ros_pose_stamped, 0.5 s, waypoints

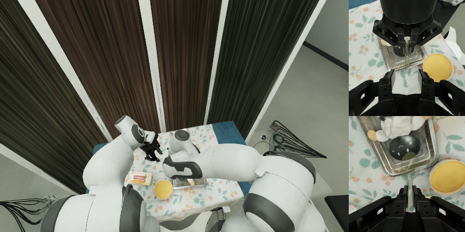R 359 54 171, 6 17 -98, -94 33 0, 8. L 388 129 233, -18 -47 -86, -94 34 1, 40. Camera -82 52 1092, 67 -4 -74, -9 -100 -3
right_pose: {position: {x: 0.3590, y: 0.0542, z: 0.1712}, orientation: {x: -0.576, y: 0.812, z: 0.052, w: 0.075}}
right_gripper: {position: 0.0081}
left_pose: {position: {x: 0.3882, y: 0.1295, z: 0.2331}, orientation: {x: 0.555, y: -0.790, z: 0.147, w: 0.215}}
left_gripper: {position: 0.0403}

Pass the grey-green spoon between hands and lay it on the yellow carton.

right_gripper: {position: 0.0002}
left_pose: {position: {x: 0.3727, y: 0.0976, z: 0.1775}, orientation: {x: 0.555, y: -0.790, z: 0.147, w: 0.215}}
left_gripper: {position: 0.0402}
